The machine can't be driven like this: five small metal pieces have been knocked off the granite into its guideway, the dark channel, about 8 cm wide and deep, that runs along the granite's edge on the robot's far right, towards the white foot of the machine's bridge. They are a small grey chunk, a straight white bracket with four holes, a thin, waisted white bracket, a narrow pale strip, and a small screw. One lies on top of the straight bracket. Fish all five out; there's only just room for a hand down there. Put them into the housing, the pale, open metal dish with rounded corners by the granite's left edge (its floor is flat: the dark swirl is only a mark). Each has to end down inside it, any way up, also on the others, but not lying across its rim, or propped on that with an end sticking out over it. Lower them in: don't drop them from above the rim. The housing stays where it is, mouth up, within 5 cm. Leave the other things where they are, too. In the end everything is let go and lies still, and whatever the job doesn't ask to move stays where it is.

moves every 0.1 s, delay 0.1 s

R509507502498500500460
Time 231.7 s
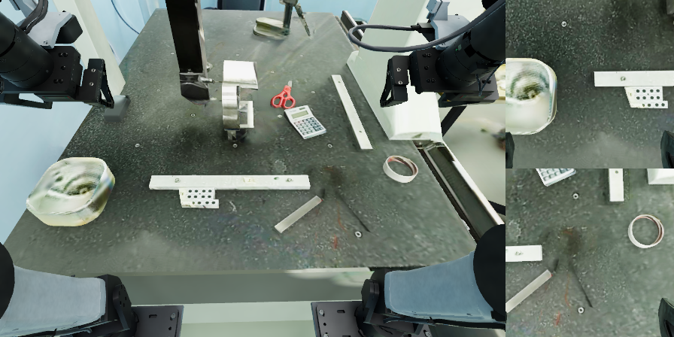C550 R571567342500589546600500500098 L432567339500588547600499501098

R517514503497499500460
R533528506493499501460
R542539509491497502462
R551546512489495502470
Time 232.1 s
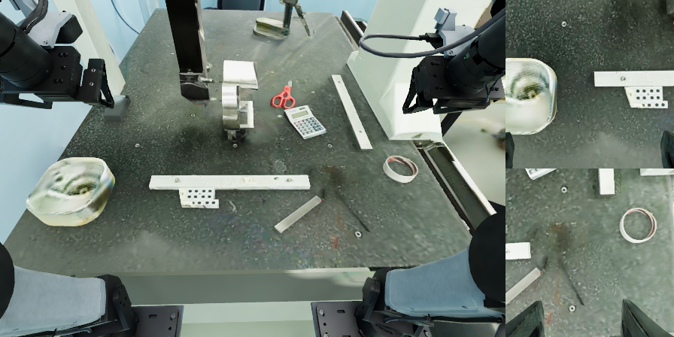C550 R579572342501591542600500497041 L432567339500588547600499501098

R555550514489493502489
R557550514489492502500
R558551514489492502500
R558550513489492502500
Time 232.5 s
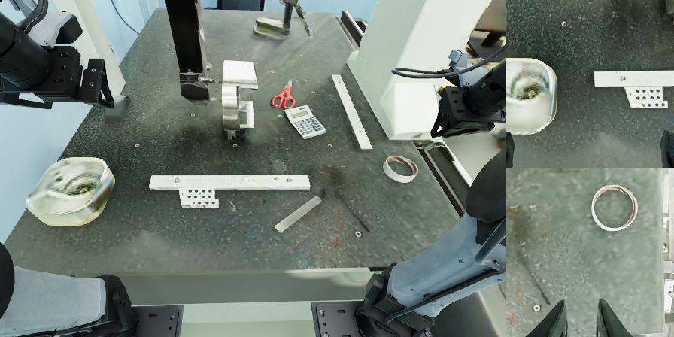C550 R598590345498596527600503497021 L432567339500588547600499501098

R560547515490492501500
R561544514491492500500
R562545512489493499500
R560548509487494500500
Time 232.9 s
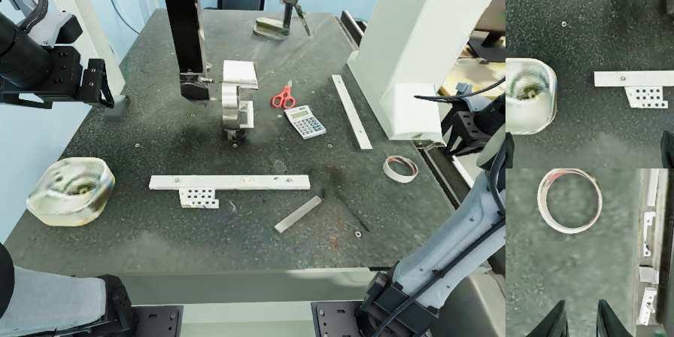C550 R619607350494599516600506501021 L432567339500588547600499501098

R557551506485494501500
R545551500486495502500
R534550495487496503500
R520547492490497503500
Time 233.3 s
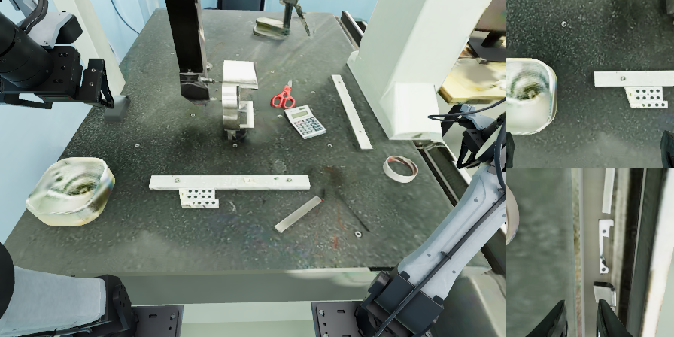C550 R639625356495600505600505504021 L432567339500588547600499501098

R513546493493497502500
R505549494496498502500
R502554495497499502500
R500553495497499502500
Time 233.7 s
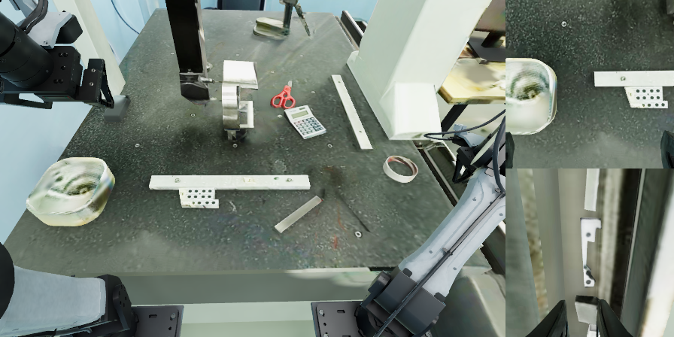C550 R643639355494600500600506506021 L432567339500588547600499501098

R501549496
R500532497
R500517497
R499508496
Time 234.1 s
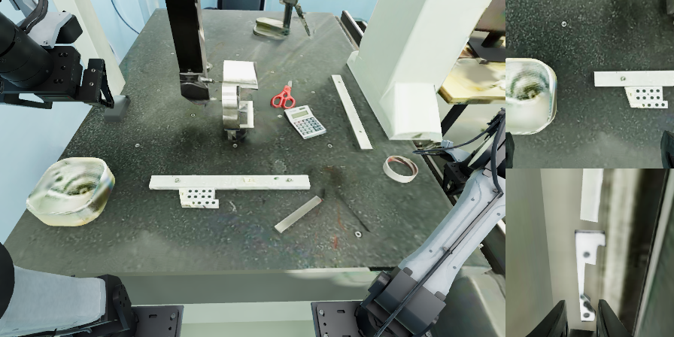C550 R644652355494600499600506506021 L432567339500588547600499501098

R497506494498500502500
R495506492497500503500
R495505492497500503500
R496504494498500503500
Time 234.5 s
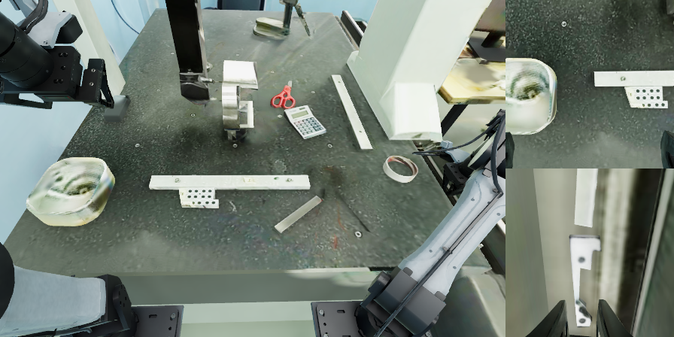C550 R644652355495600500600505507021 L432567339500588547600499501098

R496504495498500503500
R496503496
R497501498
hold
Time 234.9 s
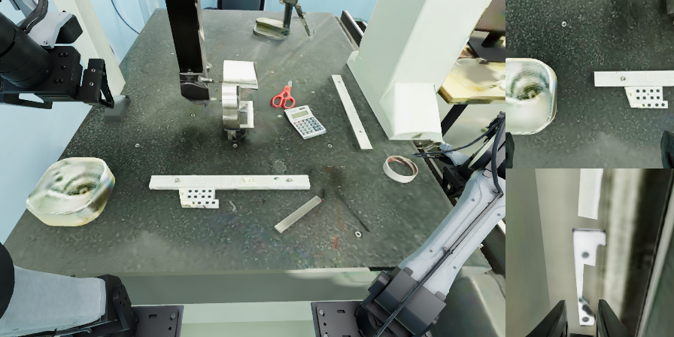C550 R643654353493600498600507506021 L432567339500588547600499501098

hold
R500498502
R501498502
R501498502
R501498502
R501499502
R501499502
R501498502
R501499502
R499504501
R498509501
R497514501
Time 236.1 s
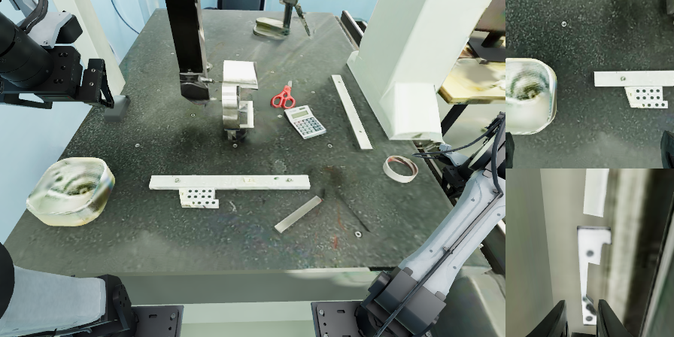C550 R643654353492600498599508506021 L432567339500588547600499501098

R496516501
R496514501
R497514501
R497515500
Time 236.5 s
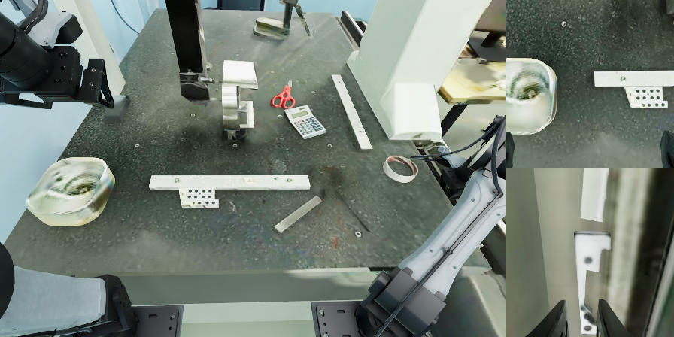C550 R643656353493600498600507507021 L432567339500588547600499501098

R497514499
R496514499
R495514499
R496513500
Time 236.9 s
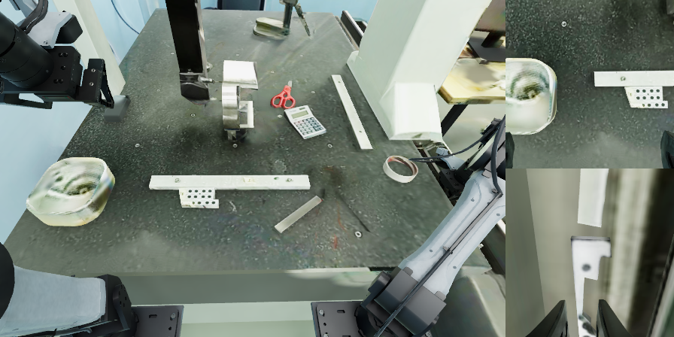C550 R643658353493600499600507507021 L432567339500588547600499501098

R497512501
R498511500
R498508500
R499505501
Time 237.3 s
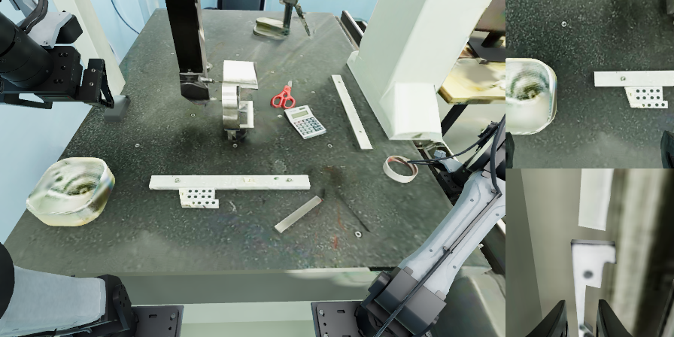C550 R643660353492600498599508506021 L432567339500588547600499501098

R499503502
R499503502
R499503501
R499503501
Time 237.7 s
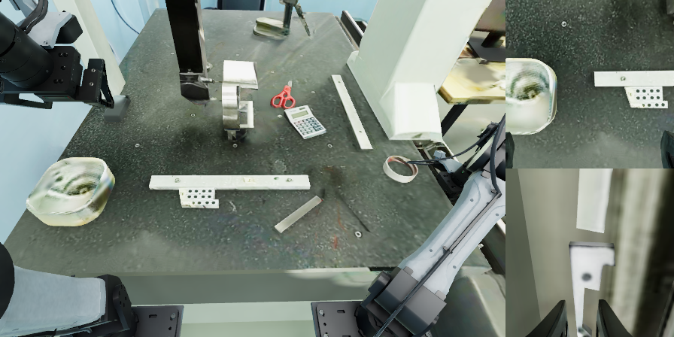C550 R643661353493600498600508507021 L432567339500588547600499501098

R498503500
R498503499
R498503499
R498502499
R498502499
R498502499
R498502499499500500486
